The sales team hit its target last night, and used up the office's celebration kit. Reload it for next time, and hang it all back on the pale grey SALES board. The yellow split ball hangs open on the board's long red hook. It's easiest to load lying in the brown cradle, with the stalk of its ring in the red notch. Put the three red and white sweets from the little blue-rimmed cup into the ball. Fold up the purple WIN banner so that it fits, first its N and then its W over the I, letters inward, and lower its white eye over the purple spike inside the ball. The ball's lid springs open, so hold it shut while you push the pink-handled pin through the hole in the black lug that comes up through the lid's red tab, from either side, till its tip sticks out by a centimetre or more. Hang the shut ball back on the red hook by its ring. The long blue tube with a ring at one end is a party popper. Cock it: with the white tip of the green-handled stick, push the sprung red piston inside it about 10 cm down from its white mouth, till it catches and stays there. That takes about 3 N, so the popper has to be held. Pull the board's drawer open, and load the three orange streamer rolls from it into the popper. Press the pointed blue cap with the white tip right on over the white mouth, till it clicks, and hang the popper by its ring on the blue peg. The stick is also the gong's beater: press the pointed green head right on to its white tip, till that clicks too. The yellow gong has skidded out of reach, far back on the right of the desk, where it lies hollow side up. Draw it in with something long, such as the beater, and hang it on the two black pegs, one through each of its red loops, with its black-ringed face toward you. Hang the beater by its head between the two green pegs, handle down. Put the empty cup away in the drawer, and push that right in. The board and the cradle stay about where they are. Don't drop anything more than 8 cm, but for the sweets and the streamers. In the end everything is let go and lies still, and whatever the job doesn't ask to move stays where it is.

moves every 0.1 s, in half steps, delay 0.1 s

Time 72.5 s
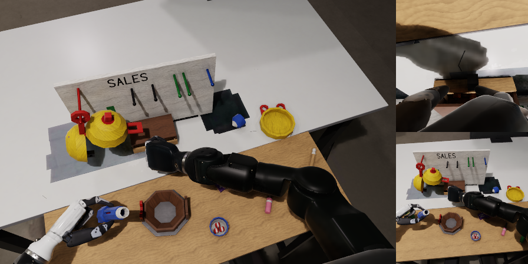C560 R472708350492586551401500484033e557661304 L449687300590537523487471595026e426694211

R483512516e471482499
R488498513
R491496512
R493502511
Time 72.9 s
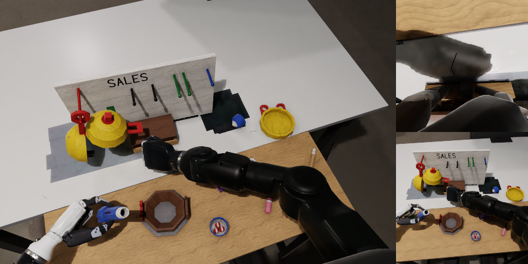C560 R470711352492586550401501484033e552660304 L449687300590537523487471595026e426694211

R497506512
R496506509
R496506509
R496504509
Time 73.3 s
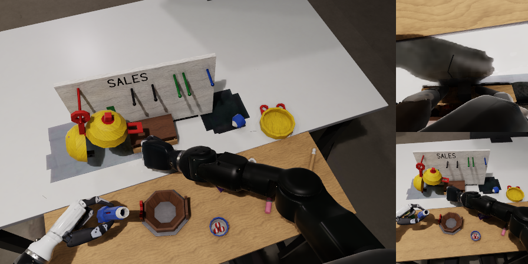C560 R469713353492586550401500484033e550660303 L449687300590537523487471595026e426694211

R498500508504498501472
R499496504504498501472e497490503
R501494504502500501490e499490504
R502494507
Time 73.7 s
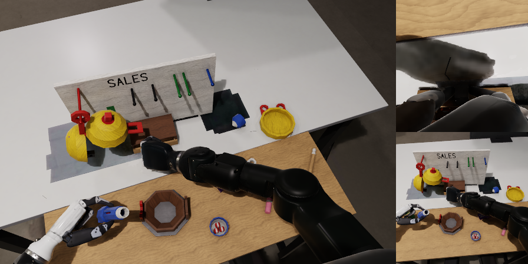C560 R468714353491586551401500483015e549660302 L449687300590537523487471595026e426694211

R502494507
R500492506
R501494504502502501505
R501496504
R501498504
R501498504
hold
R506500485
R510500470
R512500464
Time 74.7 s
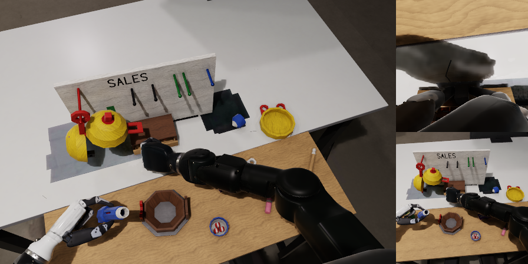C560 R469714351492586551401500483015e551660303 L449687300590537523487471595026e426694211

R512500462
R513500460
R513500460
R512500462
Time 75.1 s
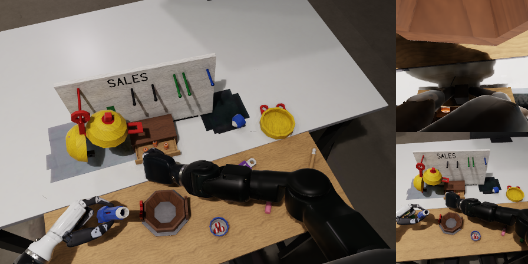C560 R471714344492586551401500483015e556663303 L449687300590537523487471595026e426694211

R512500462
R510500470
R507500479
R504500491
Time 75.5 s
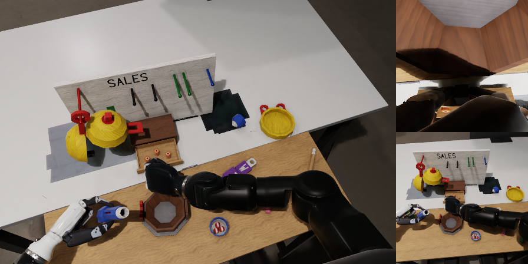C560 R473714337492586551401500483015e560665303 L449687300590537523487471595026e426694211

hold
R501500498500500500525
R500498500500498500525
R500498500500498500513
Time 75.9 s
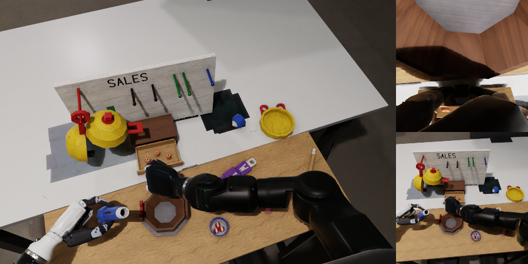C560 R473714336492586551401500483024e561665303 L449687300590537523487471595026e426694211

R500500500500500500505
hold
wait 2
R500472500
R499446502
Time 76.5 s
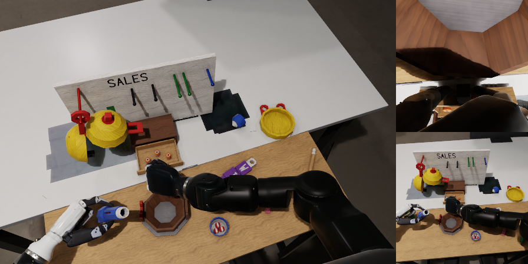C560 R473713336492586551401501483029e561664304 L449687300590537523487471595026e426694211

R505444514491508502500
R510456523483516502500
R517474529479520503500
R518484534475522502500
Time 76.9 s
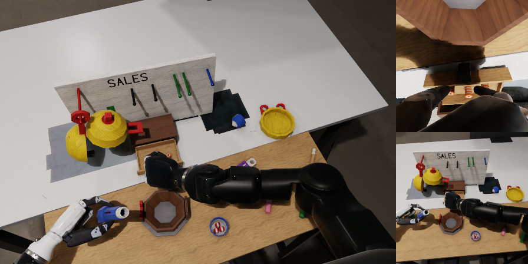C560 R474705337494590543401498489029e561660306 L449687300590537523487471595026e426694211

R522490535473526501500
R520488534473526501500
R516490533473524501500
R516490533473524501500
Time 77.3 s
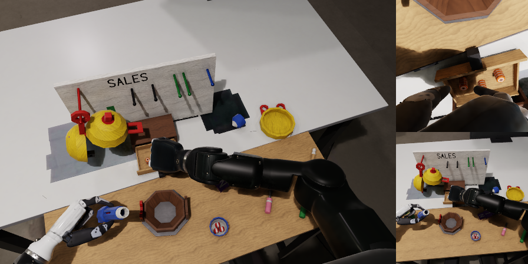C560 R478704343499597525400497507029e561658307 L449687300590537523487471595026e426694211

R513488528475522502496
R509488521481518503500
R506492516483514502500
R502496509489508501500
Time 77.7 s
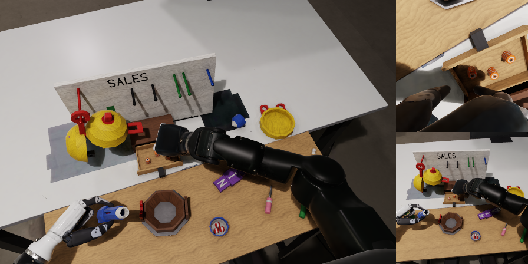C560 R481702348500600509402498522029e559655308 L449687300590537523487471595026e426694211

R502496509491508502500
R502496507487508501500
R506496510487510501500e490480506
R503492511487510501500
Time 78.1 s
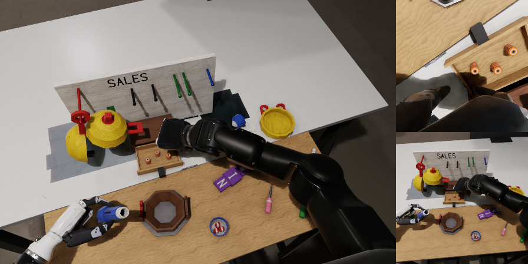C560 R482702350499600501404499528029e558653308 L449687300590537523487471595026e426694211

R505492514492508500500
R502494509
hold
R497500495
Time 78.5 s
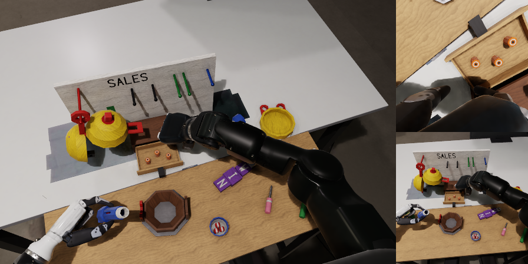C560 R484701352499600496405500532029e557651308 L449687300590537523487471595026e426694211

R497500495
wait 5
R494504498494508500500 L497512518495506495490
R492508498490516499500 L496522532492510490490
R490508497492516500500 L501520537490510489490
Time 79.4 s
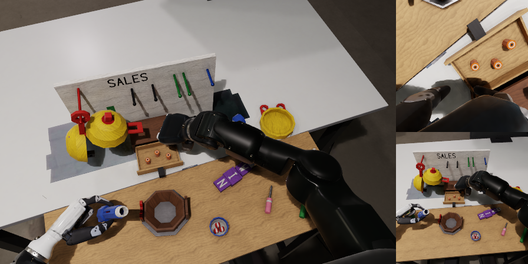C560 R483702352499600493406502535029e556651308 L448689302591536521489473596026e426693213

R490504497494510500500 L504506526496506493490
R488508497489516501500 L503498513
R488512497485524500500 L501498502
R489508495492516500500
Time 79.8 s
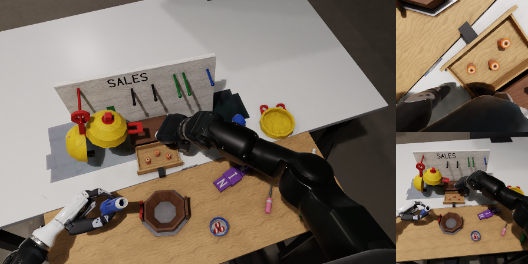C560 R482704351498599486411504546029e552651307 L448691306593533517491476597026e426692219

R487506495492514500500 Le490492497
R488508497489518501500 Le490492497
R488508497489516501500
R489508495490516499500 L496498501
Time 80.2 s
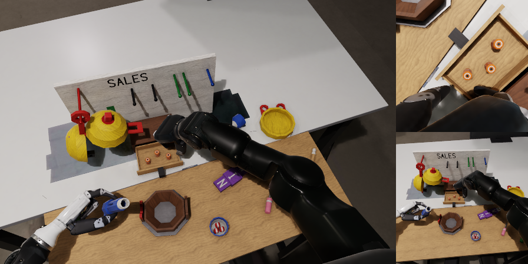C560 R480706350495598479417508555029e547651305 L449691306593532515492477597026e425692219

R488508497488520499500
R487508495487518501500
R489502495494510500500
R496500499
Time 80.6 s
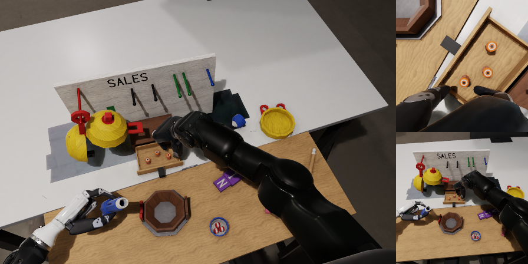C560 R478707350492596472424513564029e541651303 L448691306593533516491476597026e425691219

hold
hold
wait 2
R499508502502500501492
R498514499502500501492
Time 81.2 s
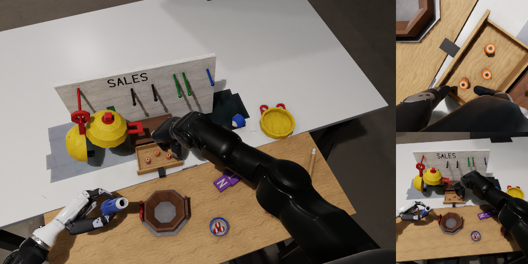C560 R478707349492596472425513564028e540650302 L448691306593532516492476597026e425691219

R497516497
R499518498
R501518498
R501518498
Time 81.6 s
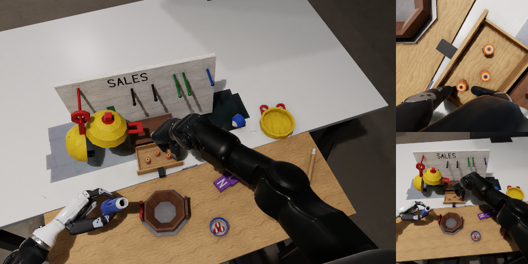C560 R477709349491596472425512565023e539651302 L448691306593532516492476597026e425691219

R501518498
R500512500
R500508500
hold
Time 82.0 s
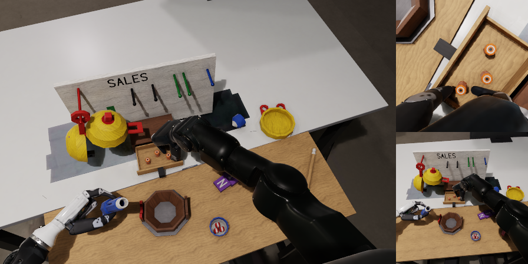C560 R477711349491595472425512565023e539652301 L448691306593532516492476597026e425691219

hold
hold
hold
hold
hold
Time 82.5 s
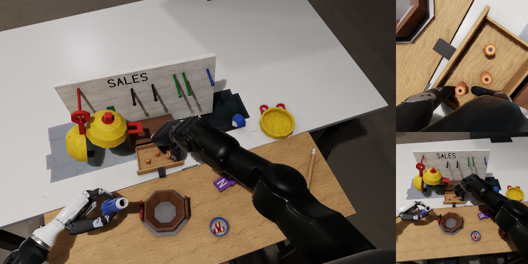C560 R477712349491596472425512565023e538652301 L448691306593532516492476597026e425691219

hold
R500504500
R500504500500500500492
R500504500498500499492
R500504500500500500494
hold
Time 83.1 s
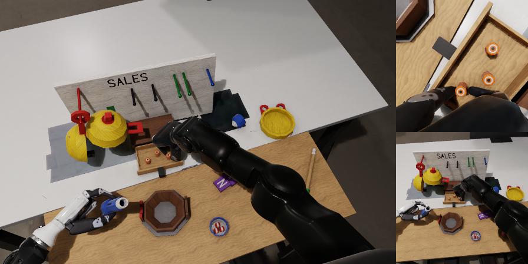C560 R477713349492596471425513565013e538652300 L448691306593532516492476597026e425691219

R498498499500500500491
R503500503500502500492
R501498502500502500493
R499498502500500500493
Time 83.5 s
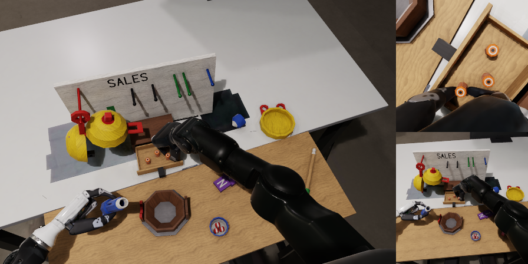C560 R477713349492596472425513565011e538652300 L448691306593532516492476597026e425691219

hold
hold
hold
hold
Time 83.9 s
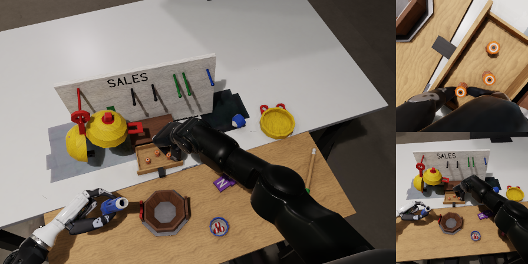C560 R477713349492596472425513565011e538652300 L448691306593532516492476597026e425691219

hold
hold
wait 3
R502476499
R503452497
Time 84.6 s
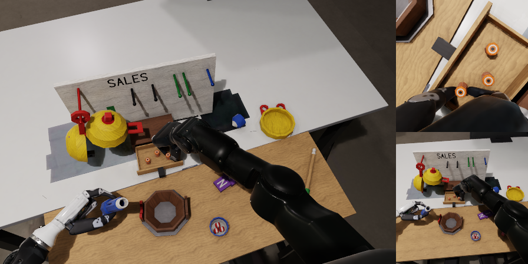C560 R477713349492596472425513565011e538652301 L448691306593532516492476597026e425691219

R494436492508492508493
R483428485517486515493
R477428471518480517493
R478434465518480517493
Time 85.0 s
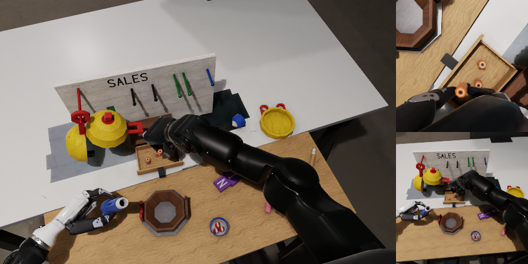C560 R472699345487597478419502558011e545651304 L448691306593532516492476597026e425691219

R476434457518478517493
R476434448517476515493
R478436443515474512493e515516500
R481436437513472512493e509518496
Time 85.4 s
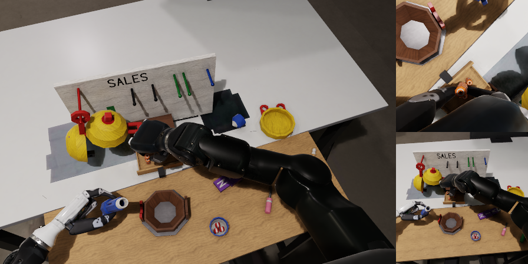C560 R466685335479597488411486543011e551652306 L448691306593532516492476597026e425691219

R482444425507472512493
R486448420508472508493
R492454428509474504493
R498462435508476502493
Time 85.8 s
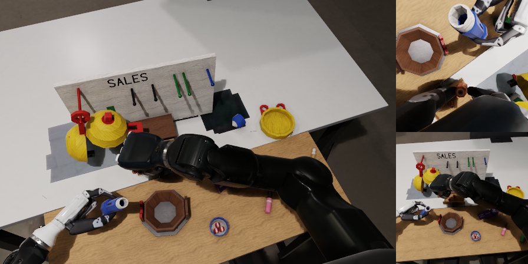C560 R462674320474596490406477523011e552653306 L448691306593532516492476597026e425691219

R501468447504480501493e495502497
R506474454502484499493e493502496
R503480455501488498493
R502486459501488498493
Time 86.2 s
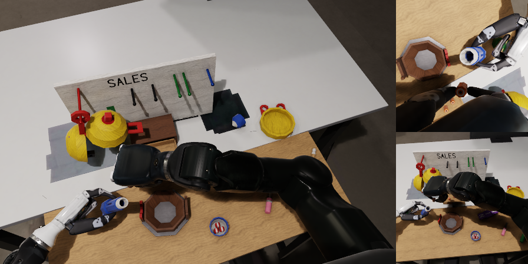C560 R462668310475596490403476510011e551653306 L448691306593532516492476597026e425691219

R502486468501490498493
R503488474501492498493
R502490478501494498493
R501494488
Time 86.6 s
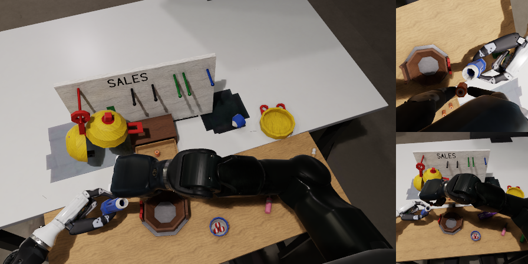C560 R462665304477597489403477503011e550652306 L448691306593532516492476597026e425691219

R500502494
R497510495
R495514497500498500493e502498501
R493516496e500498500
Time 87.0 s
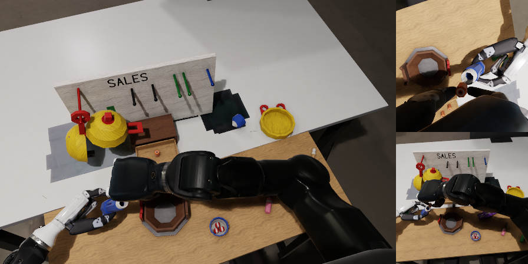C560 R461665302477597489403477501011e549651306 L448691306593532516492476597026e425691219

R496516499
R501508502
R501504502
hold
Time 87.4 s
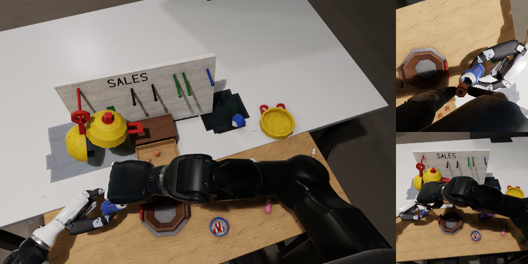C560 R461667302477597489403477501011e549652306 L448691306593532516492476597026e425691219

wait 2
R498506499499500502493
R494510498502500507493
R496510499
R497514497
R494512500
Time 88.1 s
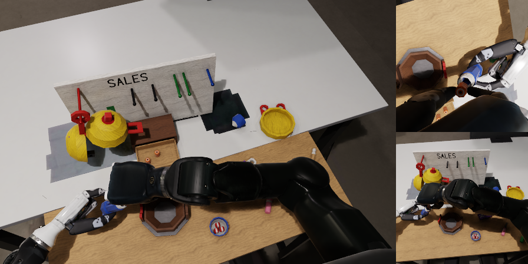C560 R460668302474596490403474501011e550653306 L448691306593532516492476597026e425691219

R496510501
R496510501
R494512500
R494512498e492516490
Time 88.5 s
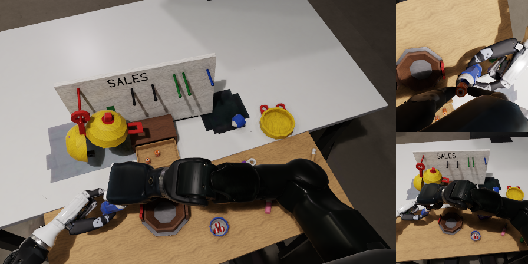C560 R459670302474596490403474501011e550654305 L448691306593532516492476597026e425691219

R494512500e492518490
R494516500
R496514499
R500500500 L504496501
